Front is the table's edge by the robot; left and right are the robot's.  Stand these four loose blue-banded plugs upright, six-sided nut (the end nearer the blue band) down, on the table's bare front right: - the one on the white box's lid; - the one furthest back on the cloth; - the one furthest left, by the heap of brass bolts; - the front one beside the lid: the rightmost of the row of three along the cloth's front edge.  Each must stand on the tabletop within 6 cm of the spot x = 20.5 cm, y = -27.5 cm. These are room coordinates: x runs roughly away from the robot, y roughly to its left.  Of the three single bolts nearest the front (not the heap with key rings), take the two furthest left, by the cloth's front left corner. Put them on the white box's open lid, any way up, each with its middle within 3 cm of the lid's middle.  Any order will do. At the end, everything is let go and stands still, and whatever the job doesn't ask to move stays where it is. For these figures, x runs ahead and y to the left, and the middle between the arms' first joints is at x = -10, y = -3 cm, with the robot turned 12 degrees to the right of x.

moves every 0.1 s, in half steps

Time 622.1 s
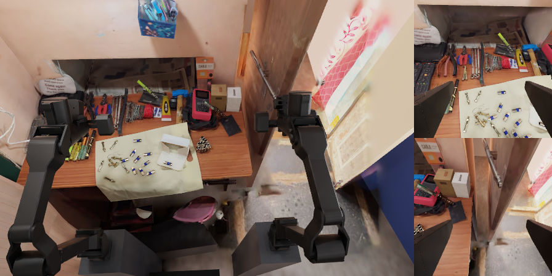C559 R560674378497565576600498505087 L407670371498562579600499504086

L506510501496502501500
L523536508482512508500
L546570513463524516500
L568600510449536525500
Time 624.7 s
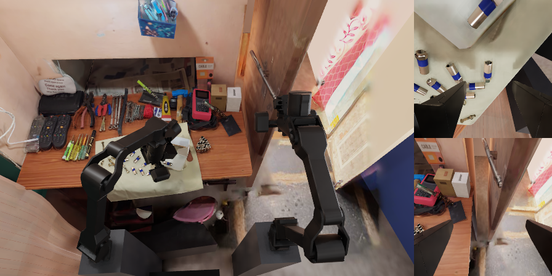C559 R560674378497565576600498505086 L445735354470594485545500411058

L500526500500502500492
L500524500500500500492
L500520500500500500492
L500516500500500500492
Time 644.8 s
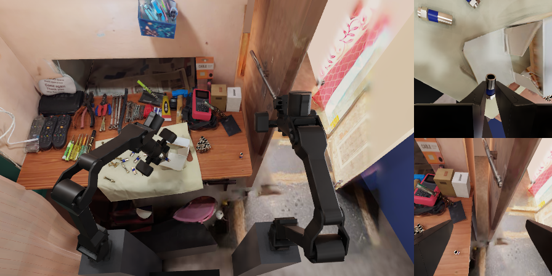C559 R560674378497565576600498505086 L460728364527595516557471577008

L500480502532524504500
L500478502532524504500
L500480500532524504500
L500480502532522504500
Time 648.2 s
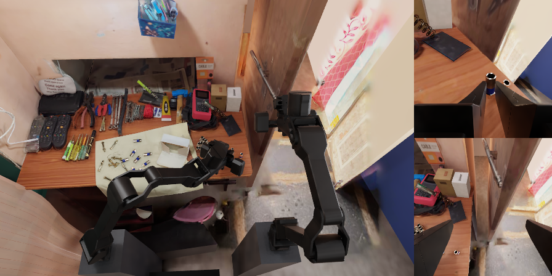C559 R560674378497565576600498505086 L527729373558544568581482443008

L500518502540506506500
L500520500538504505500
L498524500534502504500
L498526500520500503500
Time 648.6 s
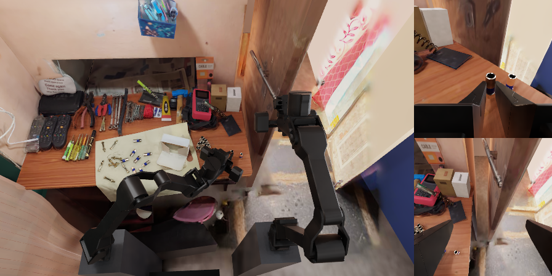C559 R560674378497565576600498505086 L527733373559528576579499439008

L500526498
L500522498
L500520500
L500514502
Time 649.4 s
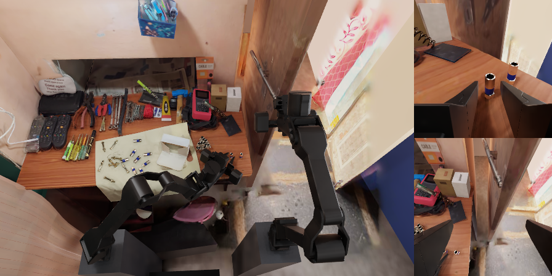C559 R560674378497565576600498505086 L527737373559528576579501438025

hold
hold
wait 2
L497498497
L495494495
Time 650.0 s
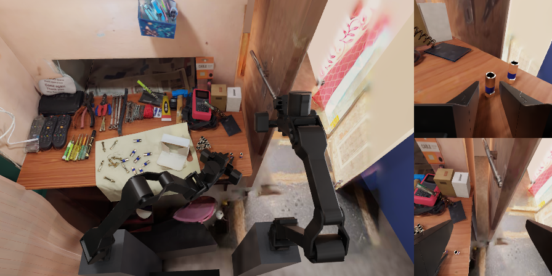C559 R560674378497565576600498505086 L527738372559528576579501438024

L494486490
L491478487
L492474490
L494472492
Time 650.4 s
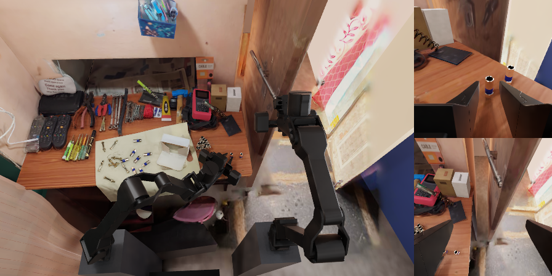C559 R560674378497565576600498505086 L525733370559528576579501438024

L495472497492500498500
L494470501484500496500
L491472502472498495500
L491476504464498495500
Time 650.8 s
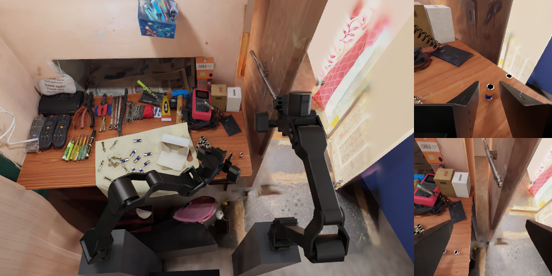C559 R560674378497565576600498505086 L524728370559537572580491440024

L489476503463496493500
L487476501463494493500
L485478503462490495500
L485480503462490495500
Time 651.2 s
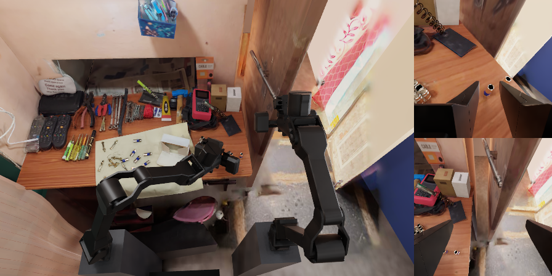C559 R560674378497565576600498505086 L521724371556553564582473450024

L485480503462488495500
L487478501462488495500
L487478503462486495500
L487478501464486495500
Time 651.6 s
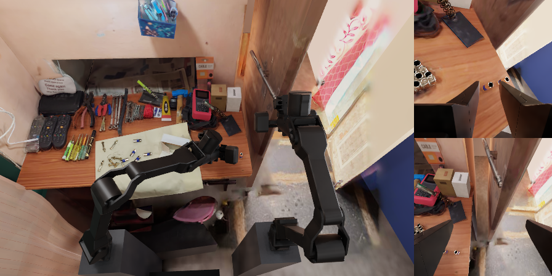C559 R560674378497565576600498505086 L518720371552567553585460467024

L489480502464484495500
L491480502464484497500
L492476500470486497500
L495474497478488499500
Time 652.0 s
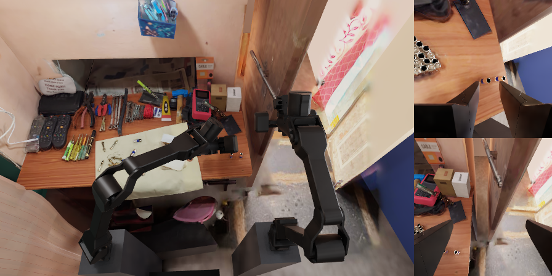C559 R560674378497565576600498505086 L516716372548577543587453486024

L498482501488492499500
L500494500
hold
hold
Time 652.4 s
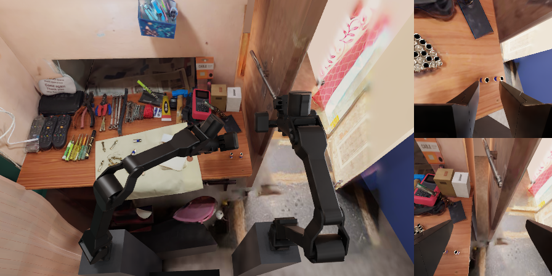C559 R560674378497565576600498505086 L516715372547578541588453490024

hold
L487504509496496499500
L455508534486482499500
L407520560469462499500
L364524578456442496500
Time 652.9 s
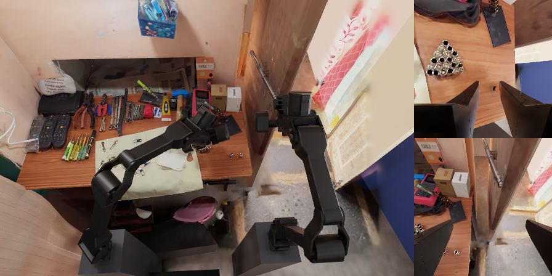C559 R560674378497565576600498505086 L504717380540583538587452512024

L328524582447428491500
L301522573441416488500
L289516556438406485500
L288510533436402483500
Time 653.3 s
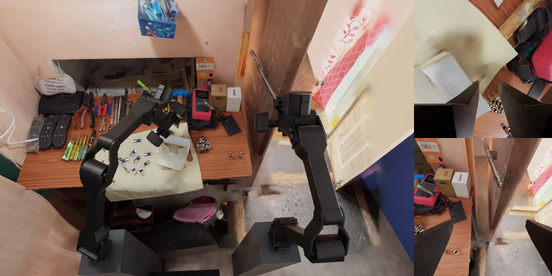C559 R560674378497565576600498505086 L463721394528593522555465576024

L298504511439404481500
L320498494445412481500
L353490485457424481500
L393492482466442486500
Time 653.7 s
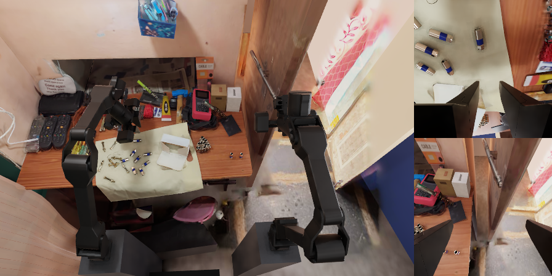C559 R560674378497565576600498505086 L429720393531595506498494600024

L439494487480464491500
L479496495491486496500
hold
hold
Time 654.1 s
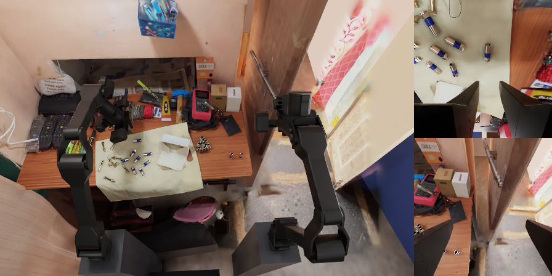C559 R560674378497565576600498505086 L424720392533594504487501599024

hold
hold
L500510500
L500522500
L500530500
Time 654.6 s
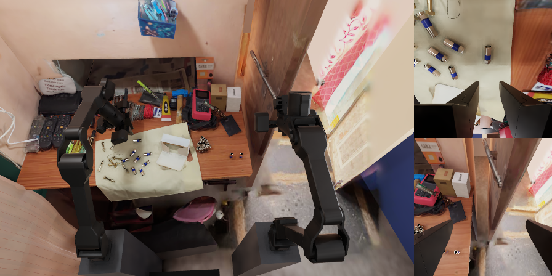C559 R560674378497565576600498505086 L424722392533594504488501599024

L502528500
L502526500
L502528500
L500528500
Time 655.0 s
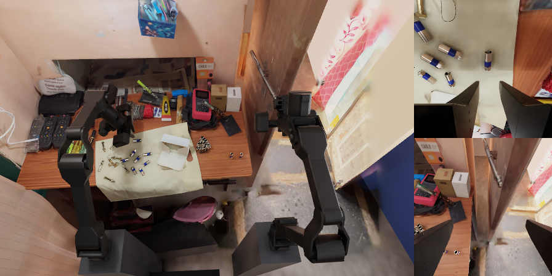C559 R560674378497565576600498505086 L424728392533594504488500599024

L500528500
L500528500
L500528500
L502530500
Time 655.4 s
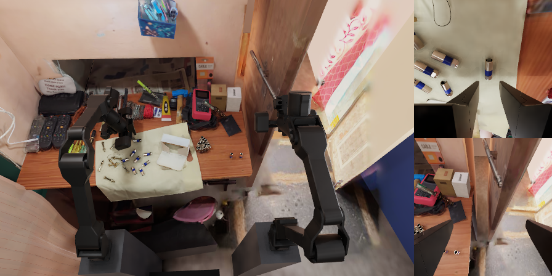C559 R560674378497565576600498505086 L424733392533594504488500599024

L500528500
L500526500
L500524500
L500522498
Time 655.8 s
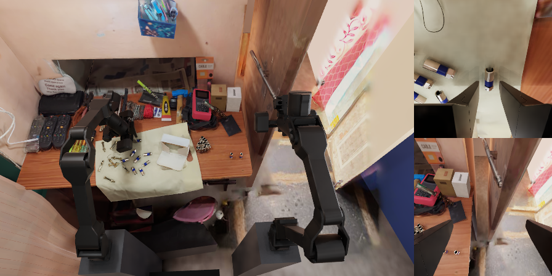C559 R560674378497565576600498505086 L424738392533594504488500599024

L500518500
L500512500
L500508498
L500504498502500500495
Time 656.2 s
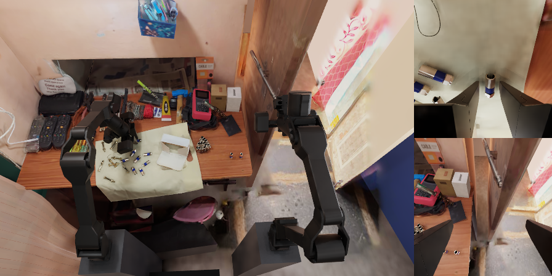C559 R560674378497565576600498505086 L424740392533594504488500599022

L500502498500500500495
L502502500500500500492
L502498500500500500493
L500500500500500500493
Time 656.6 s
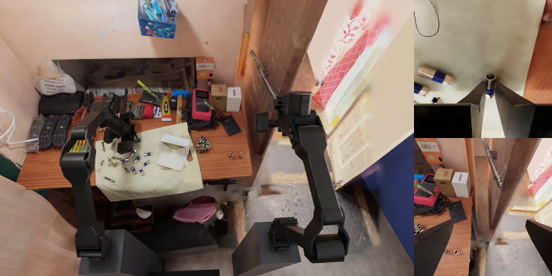C559 R560674378497565576600498505086 L425741392533594504488500599009

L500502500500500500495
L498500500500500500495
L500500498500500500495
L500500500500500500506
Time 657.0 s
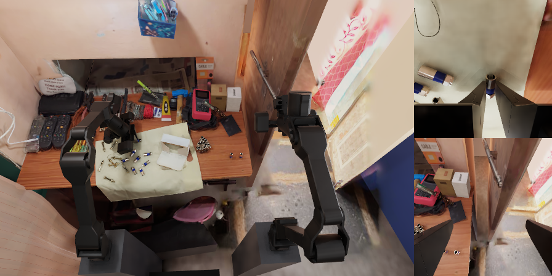C559 R560674378497565576600498505086 L425741392533594504488500599008

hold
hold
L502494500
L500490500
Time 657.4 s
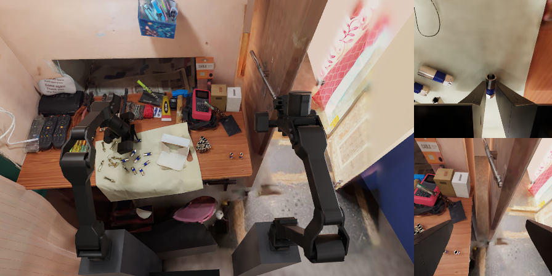C559 R560674378497565576600498505086 L425740392533594504488500599008

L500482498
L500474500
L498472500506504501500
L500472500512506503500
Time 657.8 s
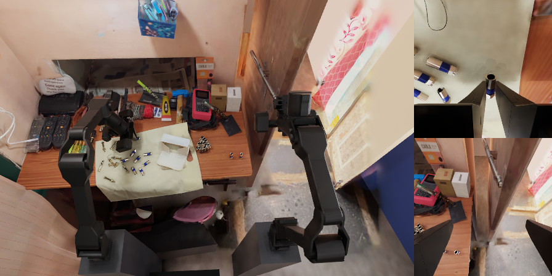C559 R560674378497565576600498505086 L424735392533594506489498599008

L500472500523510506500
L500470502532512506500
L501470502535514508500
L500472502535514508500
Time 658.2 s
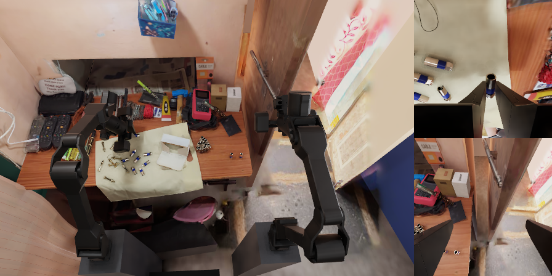C559 R560674378497565576600498505086 L425729392530593523498477597008

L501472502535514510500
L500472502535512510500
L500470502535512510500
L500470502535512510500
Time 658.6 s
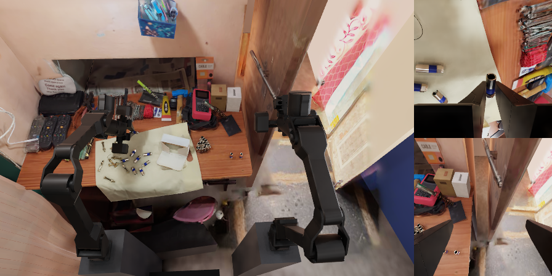C559 R560674378497565576600498505086 L424724393527587542509454588008

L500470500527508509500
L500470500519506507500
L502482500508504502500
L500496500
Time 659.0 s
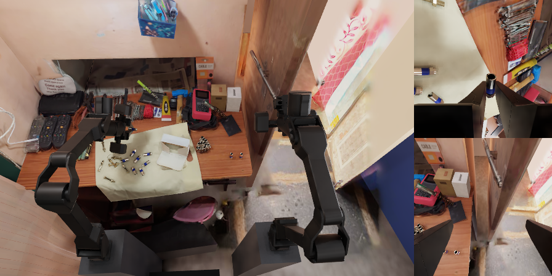C559 R560674378497565576600498505086 L425719393526582551514445582008

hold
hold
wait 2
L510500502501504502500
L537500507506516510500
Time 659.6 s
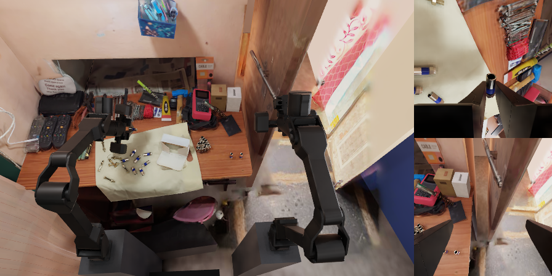C559 R560674378497565576600498505086 L426719393526582550516445582008

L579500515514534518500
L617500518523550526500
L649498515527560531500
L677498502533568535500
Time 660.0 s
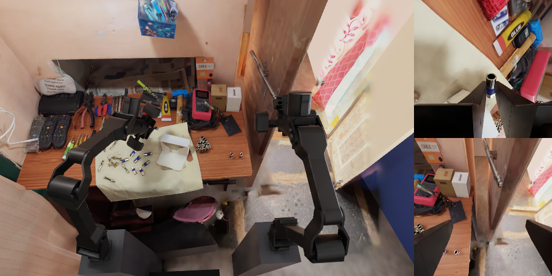C559 R560674378497565576600498505086 L451719396531579553553440560008

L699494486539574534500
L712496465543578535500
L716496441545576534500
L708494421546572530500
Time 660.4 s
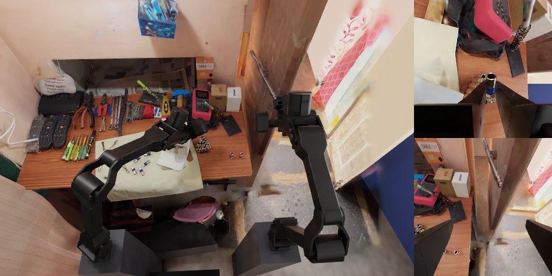C559 R560674378497565576600498505086 L494719387543572555585447503008

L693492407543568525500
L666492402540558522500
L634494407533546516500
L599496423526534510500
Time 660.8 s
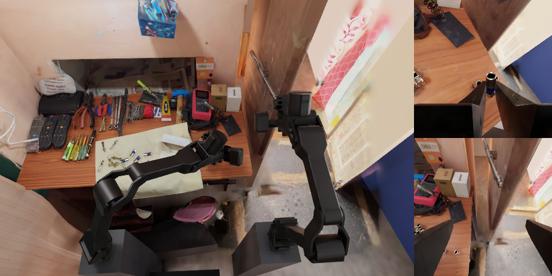C559 R560674378497565576600498505086 L525718367555564553583463458008

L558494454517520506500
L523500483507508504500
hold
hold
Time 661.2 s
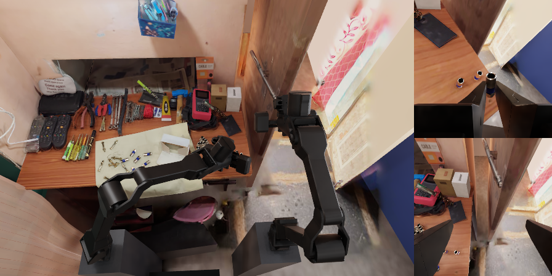C559 R560674378497565576600498505086 L530718363557563553581468451008

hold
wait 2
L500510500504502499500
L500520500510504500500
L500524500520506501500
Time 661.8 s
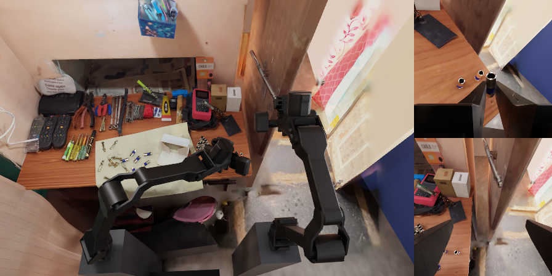C559 R560674378497565576600498505086 L530720363558560554580470448008

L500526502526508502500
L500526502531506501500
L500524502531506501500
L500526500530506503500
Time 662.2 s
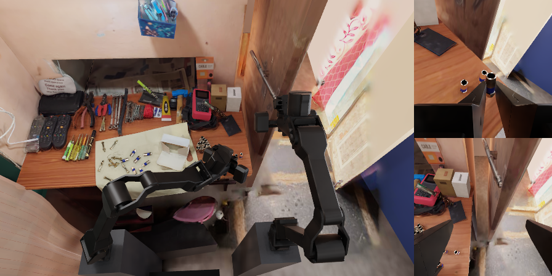C559 R560674378497565576600498505086 L530725363561549562577482439008

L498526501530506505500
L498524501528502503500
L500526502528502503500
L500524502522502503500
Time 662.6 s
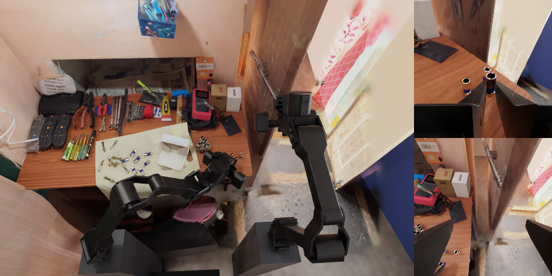C559 R560674378497565576600498505086 L530730364562537569575496434008

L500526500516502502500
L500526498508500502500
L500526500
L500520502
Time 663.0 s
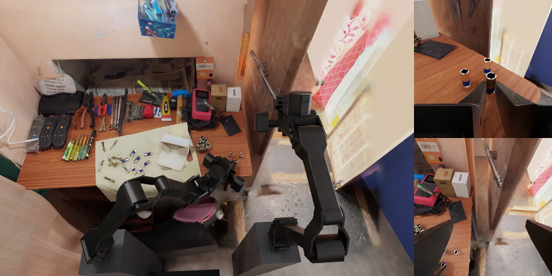C559 R560674378497565576600498505086 L530736363562535570575500434008

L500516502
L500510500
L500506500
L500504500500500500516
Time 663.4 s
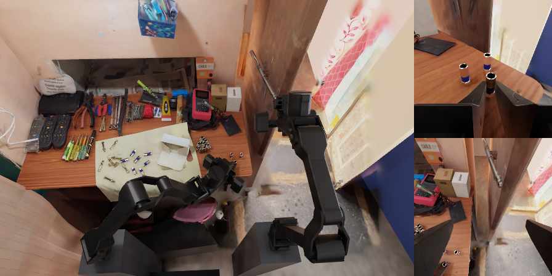C559 R560674378497565576600498505086 L530738363562534571575500434011

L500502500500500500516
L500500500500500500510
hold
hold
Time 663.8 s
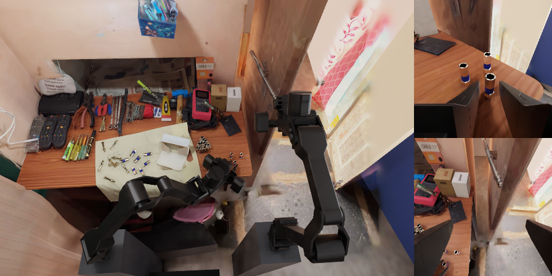C559 R560674378497565576600498505086 L530738363562534571575500434023

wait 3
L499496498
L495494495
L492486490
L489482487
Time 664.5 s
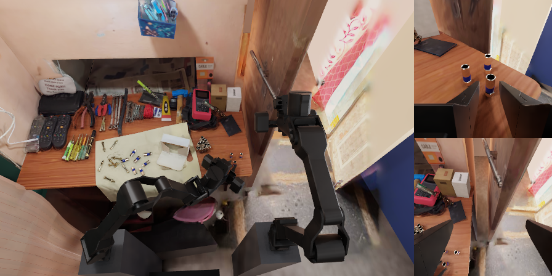C559 R560674378497565576600498505086 L529736362562534571575500434023

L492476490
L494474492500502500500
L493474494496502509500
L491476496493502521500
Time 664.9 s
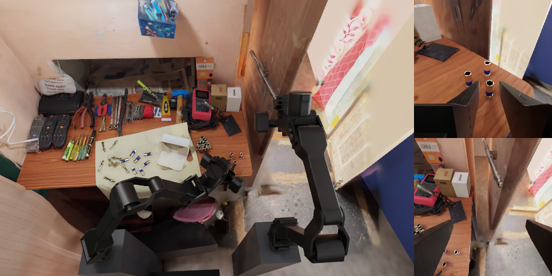C559 R560674378497565576600498505086 L527731361561538569574502433023

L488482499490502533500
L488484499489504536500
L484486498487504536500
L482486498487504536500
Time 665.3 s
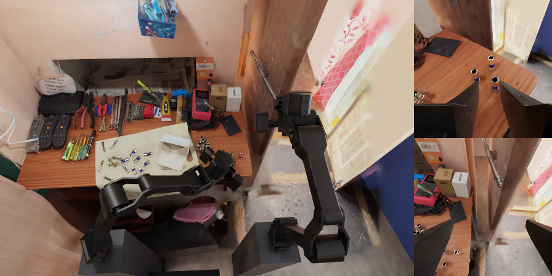C559 R560674378497565576600498505086 L525727361551557564571515431023

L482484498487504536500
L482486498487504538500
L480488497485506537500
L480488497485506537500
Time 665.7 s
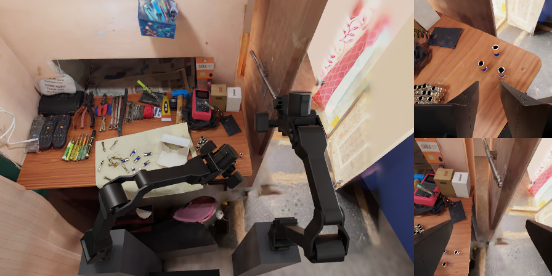C559 R560674378497565576600498505086 L521724361536574556563525427023

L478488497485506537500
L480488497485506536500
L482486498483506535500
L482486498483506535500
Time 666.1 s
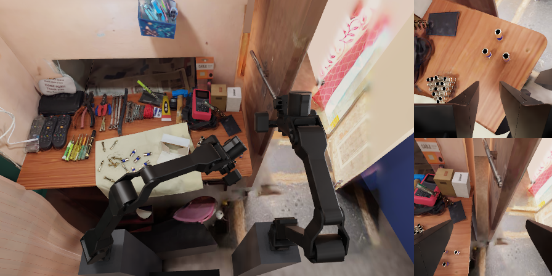C559 R560674378497565576600498505086 L518722360518587546553531421023

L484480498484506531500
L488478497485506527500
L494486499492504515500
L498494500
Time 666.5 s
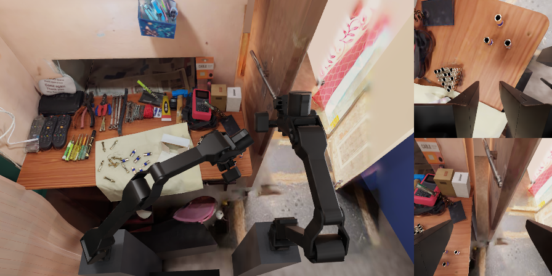C559 R560674378497565576600498505086 L516718360506592539545532417023

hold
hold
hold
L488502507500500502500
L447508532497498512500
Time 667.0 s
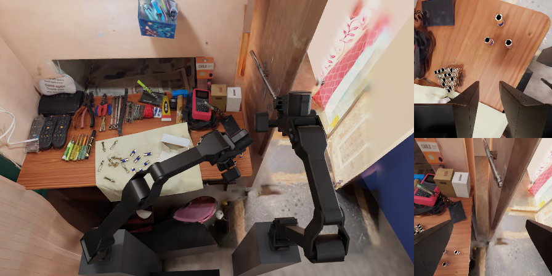C559 R560674378497565576600498505086 L514719361505592539545533417023

L395512559493496521500
L344516575485496527500
L306518572480496532500
L278520558474496533500
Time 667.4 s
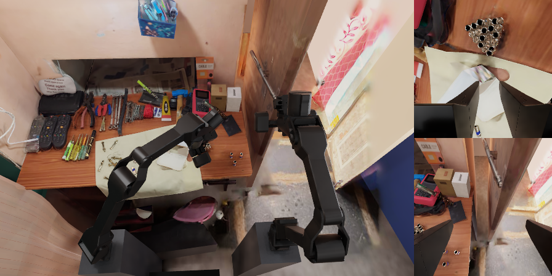C559 R560674378497565576600498505086 L481721375486595528541531414023

L264520531466496531500
L264516505461494526500
L281514478460496519500
L310510458462496511500
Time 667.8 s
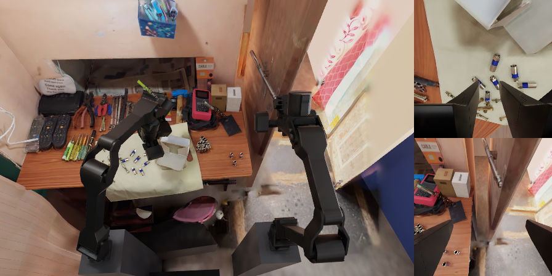C559 R560674378497565576600498505086 L435724375470595502540514410023

L348508449466498506500
L388504452473498502500
L436502468484498500500
L477502486494500501500
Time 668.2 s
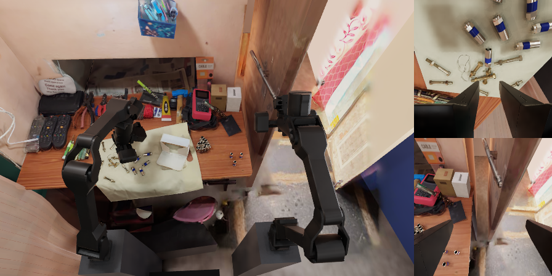C559 R560674378497565576600498505086 L415724368469594486541500409023

hold
hold
hold
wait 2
L500512500
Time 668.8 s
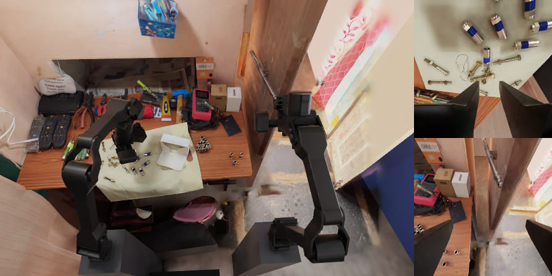C559 R560674378497565576600498505086 L416725368469594486541500409023

L500524500
L500518500
L500520502
L501524504
